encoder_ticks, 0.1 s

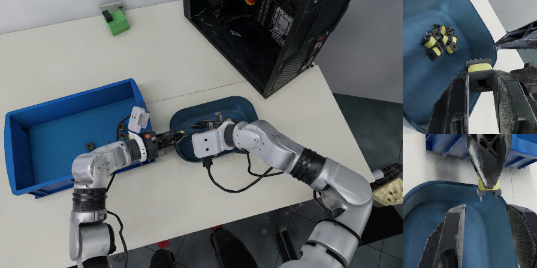R joints -68 -64 60 -4 31 12 34, 358 -54 139, 44 67 -60, 83 -5 55, 27. L joints -66 28 -18 36 -60 66 -37, 367 -18 133, 20 -92 -33, -54 -38 75, 15. Camera 118 -9 761, 35 -9 -93, -25 -97 0
1270,1315,2729,1999,2396,2190,2435,27,1303,2366,1844,2458,1360,2799,1628,15

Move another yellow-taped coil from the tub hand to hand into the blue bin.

1286,1238,2692,1892,2549,2379,2349,28,1265,2455,1899,2439,1334,2896,1728,0
